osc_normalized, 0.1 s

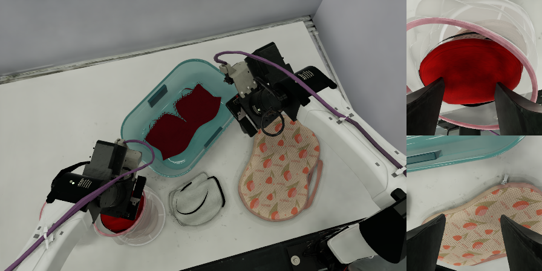R 364 -196 149, 30 17 -94, 46 -89 -1, 66. L 239 186 87, 10 -5 -99, -45 -89 0, 61. Camera 141 -3 792, 32 -8 -94, -25 -97 0

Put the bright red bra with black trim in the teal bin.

[-0.016, -0.071, -0.022, -0.010, 0.013, 0.022, -0.45, 0.000, 0.000, -0.003, 0.000, 0.000, 0.000, -0.36]
